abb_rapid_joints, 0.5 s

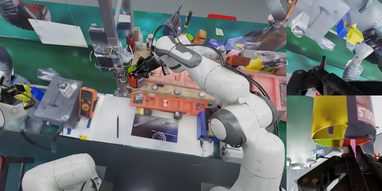R joints 19 39 15 -86 53 125 -111, 552 176 193, -25 75 -61, -95 -32 0, 10. L joints 25 -64 16 -154 15 118 -3, 244 600 424, 38 26 -89, -57 82 0, 87. Camera -12 38 1136, 42 6 -90, 15 -99 0
T_ROB_R: MoveAbsJ [19.4,39.3,15.3,-86.3,53.0,124.6,-110.9], vmax, fine, tool0;
T_ROB_R: g_MoveTo 10.2;
T_ROB_L: MoveAbsJ [25.5,-64.2,16.3,-153.6,14.7,117.9,-3.1], vmax, fine, tool0;
T_ROB_L: g_MoveTo 87.2;

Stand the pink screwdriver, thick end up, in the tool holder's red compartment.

T_ROB_R: MoveAbsJ [19.3,39.0,15.2,-86.4,53.0,124.4,-110.6], vmax, fine, tool0;
T_ROB_R: g_MoveTo 0.0;
